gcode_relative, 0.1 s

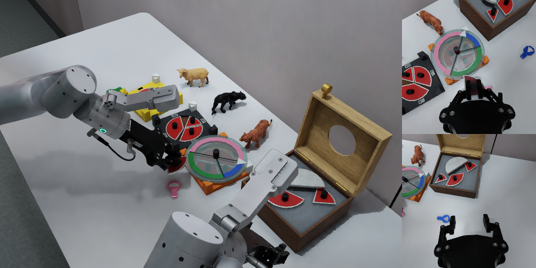R 475 -304 153, 68 18 -71, 25 -97 0, 56. L 489 -22 75, 60 -37 -71, -53 -85 -1, 12. Camera 203 -529 717, 41 58 -70, 82 -57 0

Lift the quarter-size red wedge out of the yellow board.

T1 G91 G1 X0.0 Y0.0 Z0.0 A0.0 B0.0 C0.0 S57.4
T2 G91 G1 X-4.8 Y-11.3 Z-0.4 A0.2 B-0.1 C0.1 S0.0
